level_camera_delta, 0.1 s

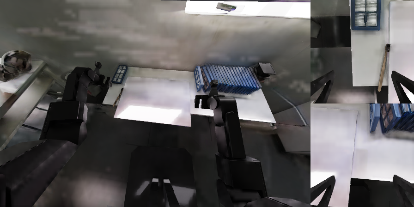R 266 495 277, 3 83 55, 100 -1 -4, 99. L -363 519 431, 6 94 34, 99 0 -16, 99. Base. Camera 634, -3 88 47, 100 3 0

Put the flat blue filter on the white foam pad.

R500500500 L500500500500500500500 B510498500
